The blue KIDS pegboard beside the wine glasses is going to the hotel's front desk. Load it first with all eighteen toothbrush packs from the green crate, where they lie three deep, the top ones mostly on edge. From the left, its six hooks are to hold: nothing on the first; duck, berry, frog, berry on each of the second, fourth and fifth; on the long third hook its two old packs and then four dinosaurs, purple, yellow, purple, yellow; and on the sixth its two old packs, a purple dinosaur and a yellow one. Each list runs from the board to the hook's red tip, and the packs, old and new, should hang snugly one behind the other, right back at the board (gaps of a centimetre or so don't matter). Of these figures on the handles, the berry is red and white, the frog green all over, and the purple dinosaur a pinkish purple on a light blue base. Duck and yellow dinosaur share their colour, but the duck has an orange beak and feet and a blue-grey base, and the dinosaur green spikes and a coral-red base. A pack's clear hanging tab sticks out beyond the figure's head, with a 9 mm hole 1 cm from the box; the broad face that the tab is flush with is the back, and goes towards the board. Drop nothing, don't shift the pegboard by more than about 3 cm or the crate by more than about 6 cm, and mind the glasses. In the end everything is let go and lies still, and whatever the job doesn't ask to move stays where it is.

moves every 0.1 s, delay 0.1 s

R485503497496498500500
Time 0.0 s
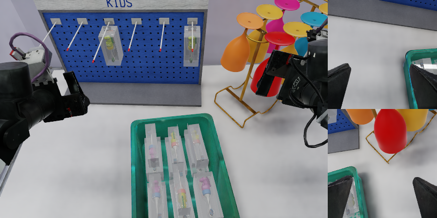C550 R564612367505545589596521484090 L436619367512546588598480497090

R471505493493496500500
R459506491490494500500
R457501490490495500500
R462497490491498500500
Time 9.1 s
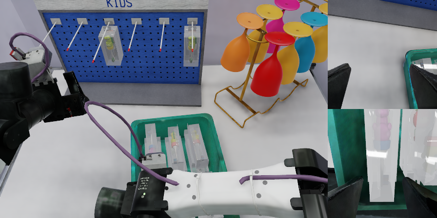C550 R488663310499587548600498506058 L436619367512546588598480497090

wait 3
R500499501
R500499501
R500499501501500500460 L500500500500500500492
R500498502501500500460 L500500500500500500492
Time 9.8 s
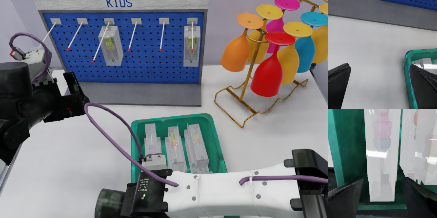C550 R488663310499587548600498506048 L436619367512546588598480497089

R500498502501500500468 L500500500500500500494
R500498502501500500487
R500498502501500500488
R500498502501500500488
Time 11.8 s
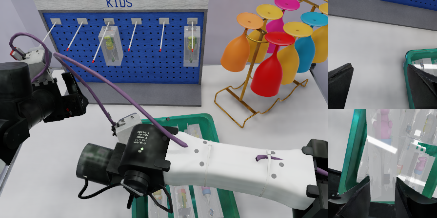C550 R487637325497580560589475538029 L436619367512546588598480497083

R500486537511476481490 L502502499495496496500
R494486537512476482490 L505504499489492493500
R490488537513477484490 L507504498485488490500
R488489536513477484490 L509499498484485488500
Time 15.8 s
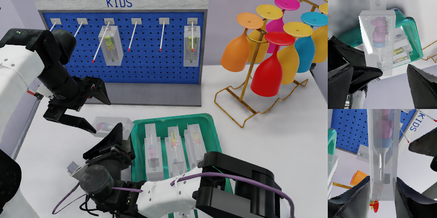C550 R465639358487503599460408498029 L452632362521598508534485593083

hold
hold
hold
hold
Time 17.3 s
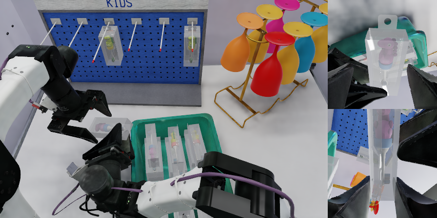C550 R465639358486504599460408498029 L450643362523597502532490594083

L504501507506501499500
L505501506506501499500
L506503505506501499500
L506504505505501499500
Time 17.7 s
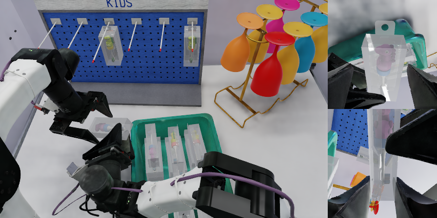C550 R465639358486504599460408498029 L451646362523597503532490594083

L505500505505501499500
L505496506506501499500
L505495505505501499500
L505495504505501499500
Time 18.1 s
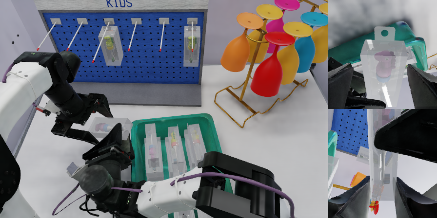C550 R465639358486504599460408498029 L451647363523597504532489594083

L505495503504501499500
L504495502504501499500
L504495502504501499500
L504495501503501499500
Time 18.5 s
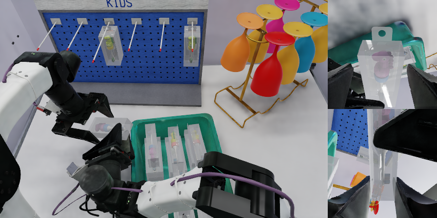C550 R465639358486504599460408498029 L451647364524597505532487594083

L503495500
L501496500
hold
hold
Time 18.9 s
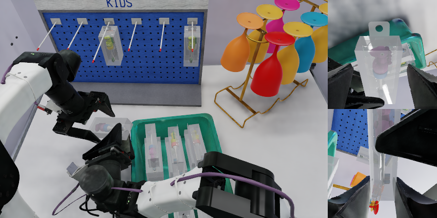C550 R465639358486504599460408498029 L452646364524597507533485593083

hold
hold
L499500500500499501460
L499500500500499501460
L500500500500500500463
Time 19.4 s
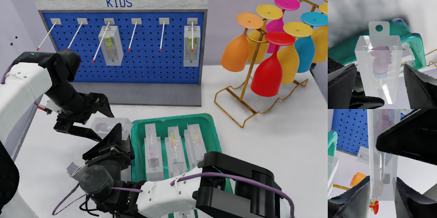C550 R465639358486504599460408498029 L452646364525597507533484593049

L499500499500500501487
L499500499500500501488
L499500499500500501488
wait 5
R501500501500500500530
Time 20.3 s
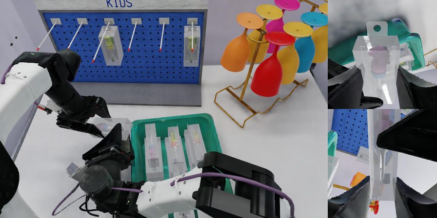C550 R465639358486504599460408498029 L452646364524597508533484593048

R501500501500500500530
R501500501500500500526
hold
hold
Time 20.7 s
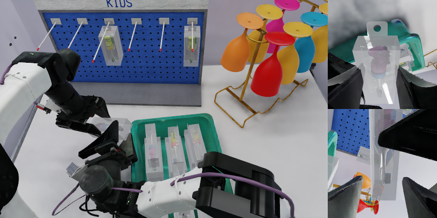C550 R465639358486504599460408498058 L452645364523597508533484593048

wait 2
R503500486
R507500473
R519500475498498503500
R529495481497496508500
R538490501494495514500
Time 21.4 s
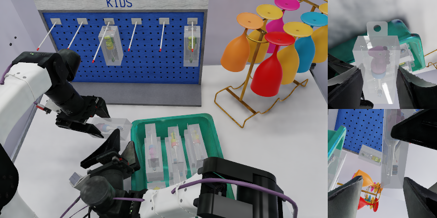C550 R468642351484505599458409498058 L452645364523597508533485593048

R542490516492495518500
R538495524491494518500
R537502527488494517500
R534506526484493518500
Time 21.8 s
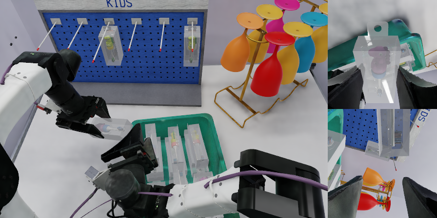C550 R482637356481508598474404503058 L452645363523597508533485593048

R522508517486493513500
R518508513484494514500
R514511510482495515500
R513516507478498515500 L499498502505502504490
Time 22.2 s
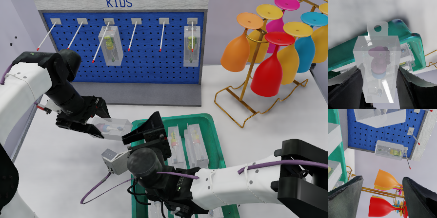C550 R489636360476516596490401514058 L452645363523597508533485593048

R515516506476501516500 L498496504511505508490
R510515502475504516500 L496493505517507513490
R504511499475506518500 L495488507522509516490
R501507497476508518500 L492485511525510518490
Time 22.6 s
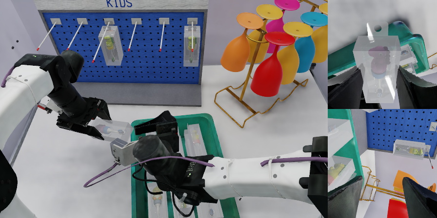C550 R493639362475531592505406533058 L452645362517598514539480590048

R502507495476510518500 L490485514526509518490
R503507494476512517500 L489487516526509519490
R504508493476514517500 L490488517526509519490
R504510492477515516500 L490486518527509519490
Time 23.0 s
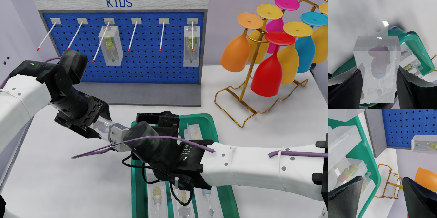C550 R493638361477543587527416548058 L451643362507595532551469580048

R504515491476516514500 L490484520527509519490
R505520491476517513500 L490482520528508519490
R505522491476518512500 L490480522528508520490
R507521491476519511500 L490480522529508520490
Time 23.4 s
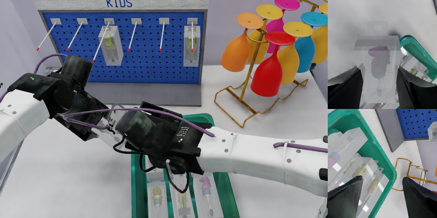C550 R492637359481554582547432556058 L450641363498587549564463568048

R507519491477519511500 L490478522529507519490
R508518491477520511500 L490477523530507519490
R509518491478520511500 L491474523530507518490
R510518491478521511500 L492472524531507518490
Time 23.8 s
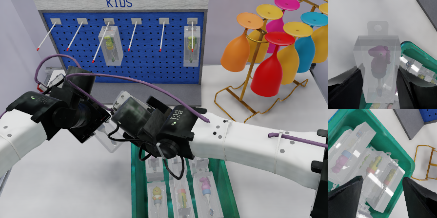C550 R493639357487566574566450556058 L448640364492575566576462552048

R510517491478521511500 L492470523531507518490
R510517491478521510500 L493469523531506518490
R510516491479522510500 L493467522531506518490
R510516491479522509500 L494466522531506517490
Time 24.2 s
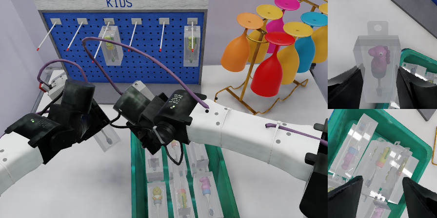C550 R495641356491576565581468549058 L447639366490558581587465536048

R511516491479523509500 L494465521532506517490
R511515491479523509500 L494463520532506516490
R512514491479523509500 L495461519532506515490
R512514491479523508500 L496458518532507515490
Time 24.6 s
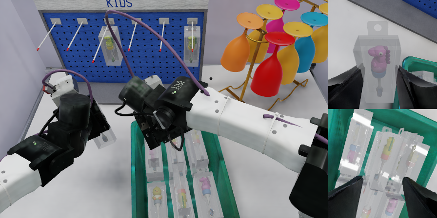C550 R498643355494585553594487532058 L445638369492536593595475518048

R511514491479523507500 L497457517533507514490
R509520491481520506500 L497457515533507514490
R509526491483518504500 L497456514533507514490
R507523491487512502500 L498454513533508514490
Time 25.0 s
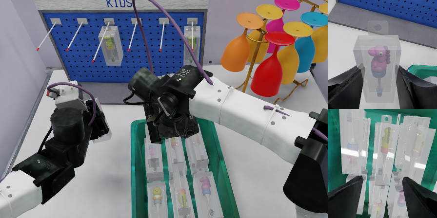C550 R499645355495590543599499514058 L445636371497516599599487505048

R506521492490508499500 L496452512533509513490
R505517493492504498500 L497454515531508511490
R505514495494502497500 L499458518528507509490
R506514495494501497500 L502463515522505506490
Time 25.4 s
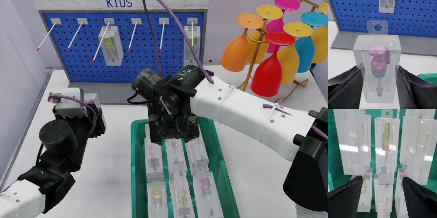C550 R499646354495591540599501511058 L444632375503499600600497497048

R506514495494501496500 L503466514518504503490
R506513496495501496500 L501467511515502500490
R505510497496501497500 L499471512513501499490
R504505498 L499474513511500499490
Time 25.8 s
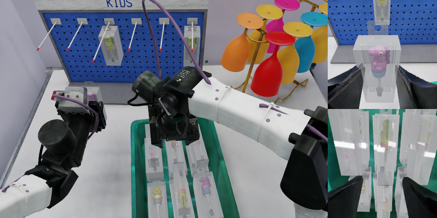C550 R500650353497593536600499510058 L445631378507494600600501493048

R503500499 L499472513511500498490
R501498500 L499470514511500498490
R500498500 L499467513512500497490
R500497500 L499464512513499497490
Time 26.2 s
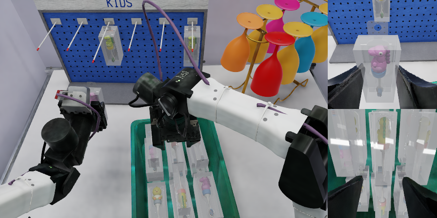C550 R501650353498594535600498509058 L445633380508495600600503492048

R499497500 L500462509513499497490
R499498500 L499462507513499497490
R499498500 L499463507512499497490
R499498500 L499464506512499497490
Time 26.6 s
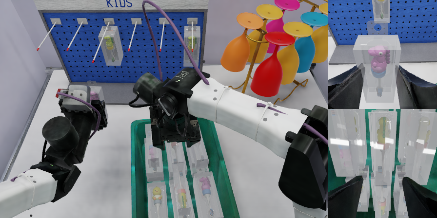C550 R501650353498594535600498509058 L445632381508494599600502492048

R499498500 L499464506512499497490
R499498500 L499467505511499497490
R499498500 L498477503508499498490
R499498500 L498488502505499499490
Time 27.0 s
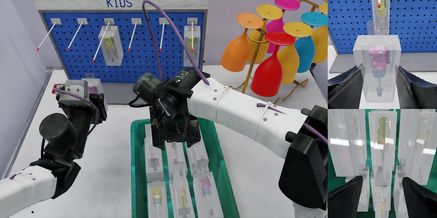C550 R501650353498594535600498509058 L445625382508486599600501492048

R499498500 L498497501
R500498500
R500498500 L499502500
R500498500 L500502499
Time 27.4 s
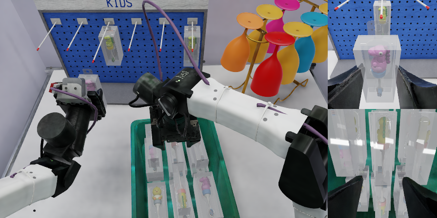C550 R501650353498594535600498509058 L445623383507483598600500493048

R500498500 L500503499
R499498500 L500503499
R500498500 L500503499
L500503499
R500498501 L500503499
L500503499
R499505496501498501500 L501503504
R499512491501495501500 L502502509
R499518490501495501500 L503502514
R496519494501496502500 L503498518
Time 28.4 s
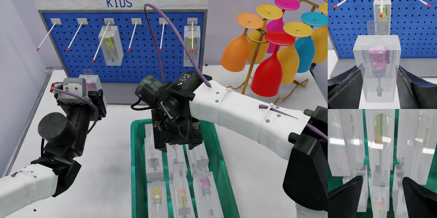C550 R503654350499594534599498510058 L445626385507486599600501493049

R492513499501496502500 L502492514
R492512501501497502500 L502489513503501499490
R492512502501497502500 L503489511503501498490
R494515501501497502500 L503490512503501498490
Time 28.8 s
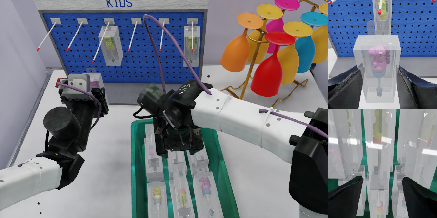C550 R503656350498594535599498511058 L445626388506486599600501494049

R495514500 L503491510503501499490
R495511500500497501500 L502492506503501499490
R495509500 L502491504503501498490
R495508499 L502490503503501498490
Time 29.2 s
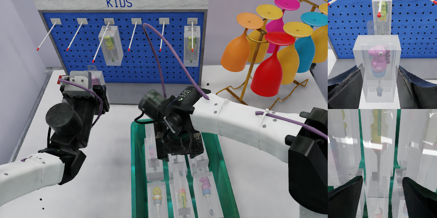C550 R503660350498594535599498511058 L446626389506487599600501494049

R497510498 L502491503503501499490
R496506499 L502491503503501499490
R495503499 L502492503503501499490
R495501500 L501495502
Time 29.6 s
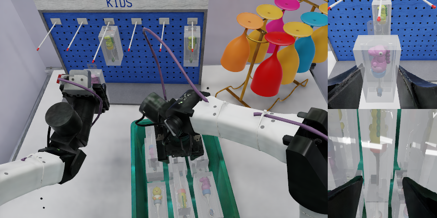C550 R503662349498594535599498511058 L446624390507484599600501493049

R495501500 L501498501
R496501499
R496501499
R496501499
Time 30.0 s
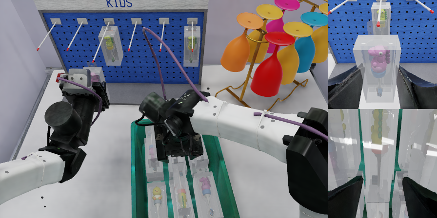C550 R503662350497594535599499512058 L446623390507483598600501493049

R497501498
R498501499
hold
hold
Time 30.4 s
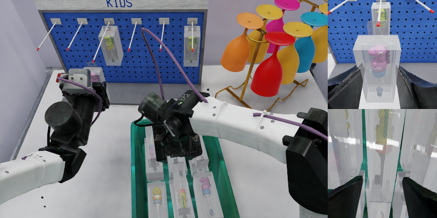C550 R502662349496594535599499514058 L446623390507483598600501493049

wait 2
L500501503
L500501506
L500501506
L500500503
hold
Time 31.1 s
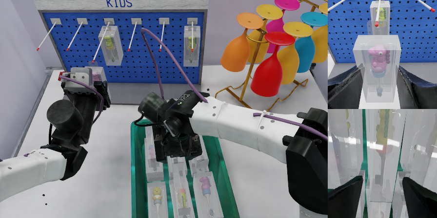C550 R502662349496594535599499514058 L447624392507484599600501493049

L499498500
L499498500
L499498500
L499498500
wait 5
L500499503
L500499506
L500500505
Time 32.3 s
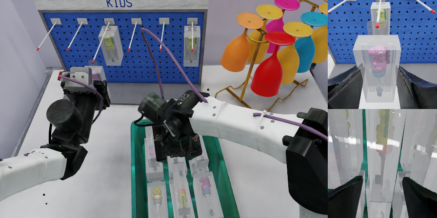C550 R502662349496594535599499514058 L446623393507483598600501493049

L501502504
L501501501
hold
L501502500
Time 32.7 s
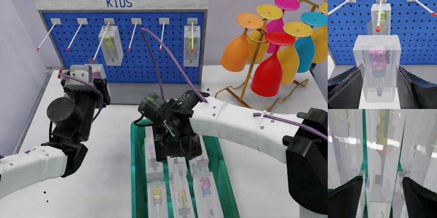C550 R502662349496594535599499514058 L446623393507483598600501493049

L501502500
L501502500
L501502500
L501502500
L501502500
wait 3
L501501504
L501501508
L501500514
L501498515
L500497514
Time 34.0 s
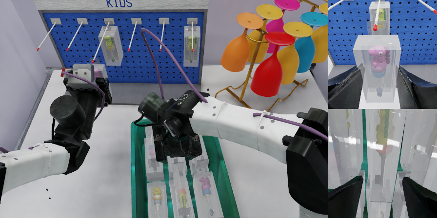C550 R502662349496594535599499514058 L447624397507484599600501493049

L499497512
L498497511
L498497511
L498497510
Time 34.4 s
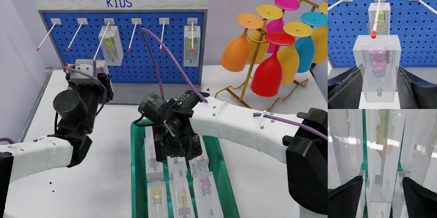C550 R502662349496594535599499514058 L448625400507484599600501493049

L498497510
L498497506
L498497504
L498497501
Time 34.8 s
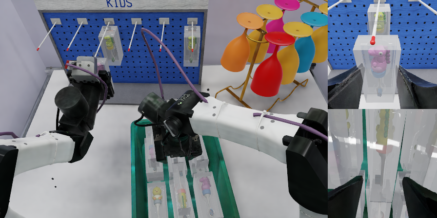C550 R502662349496594535599499514058 L448625402507484599600501493049

L498497501
L498497501
L498497501
L498497501
L498498501
L499499501
hold
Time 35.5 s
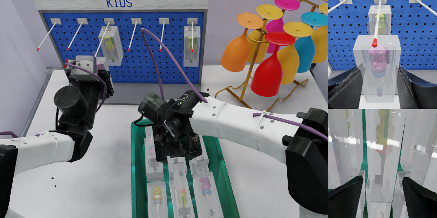C550 R502662349496594535599499514058 L447624402507484598600501493049

hold
hold
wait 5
R500500500500500499460 L500500500500500500535
R500500500500500499460 L499500500499500500535
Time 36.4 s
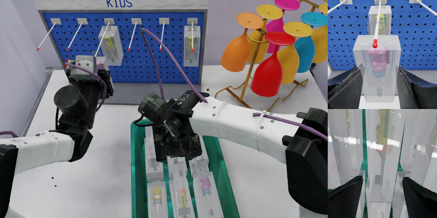C550 R502662349496594535599499514049 L447624402507484598600501493052

R500500500500500499468 L500500500500500500530
R500499500500501500487
R500499500500500500488 L500503499
R500499500500500500488 L500503499
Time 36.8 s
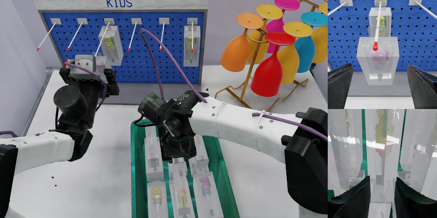C550 R502663349496594535599499514029 L447623403507483598600500493083

L500503499
L499503486
L498504473
R502490499500500499490 L498505461
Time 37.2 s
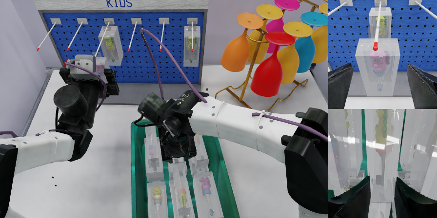C550 R502662349497594534599499514029 L446624400507483598600500493083

R504481498499500498490 L498504453
R502470500 L501505455497502497500
R500462502500500500490 L503512457494504495500
R494461505503499504490 L506518462490508491500
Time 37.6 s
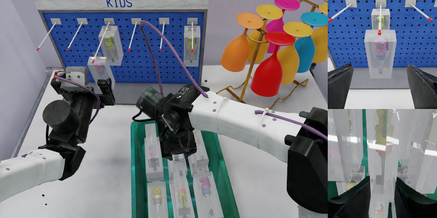C550 R501655350497594534599499514029 L446620388508479597600498491083

R489462507505497506490 L510524464486512488500
R482468507508494510490 L515525466483516486500
R475470509511492513490 L518526466480519485500
R469472510514489517490 L520526468478520485500
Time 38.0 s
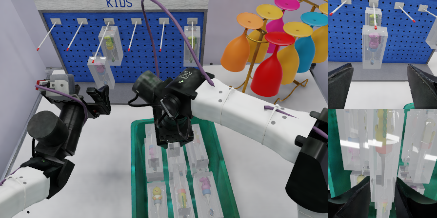C550 R498647352491592539599503516029 L448617378518482597596484479083

R463467512517486521490 L519529470476520485500
R461464514519484523490 L520531474474520485500
R462463515519483524490 L521527476474520484500
R462468515519482525490 L521521479475520484500
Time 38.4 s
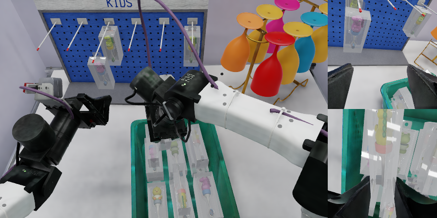C550 R490642356473583549595514529029 L452621370534496594587463467083

R463473515520480524490 L521515481477520483500
R465478516520480524490 L521515483477519483500
R464478517521479525490 L522516484477518483500
R466478518522480526490 L522517486477517484500
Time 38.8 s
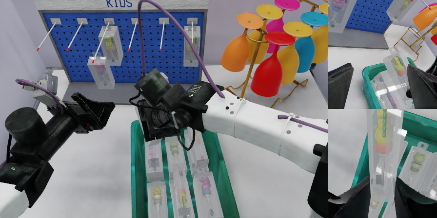C550 R483644358454572552586521546029 L456623366549507587574444463083

R470477519522482525490 L520517489478515485500
R474473518520485523490 L516514491481512488500
R478467514517489520490 L514510495486509491500
R484466510514492516490 L512507497490507494500
